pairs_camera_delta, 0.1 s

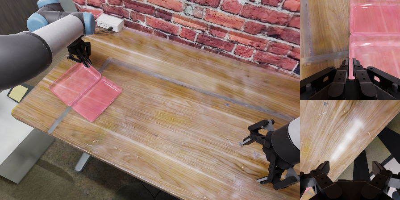R 257 151 537, -24 51 82, 18 86 -48, 85. L -291 -171 1003, 36 72 60, -57 68 -47, 7. Camera 793, 0 -57 -82

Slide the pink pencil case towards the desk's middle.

R: position x=-11 y=-16 z=+33 rotation rx=+0.4 ry=-1.1 rz=+6.8 | L: position x=+7 y=+3 z=+0 rotation rx=-0.8 ry=+0.8 rz=-0.5 grip=-7
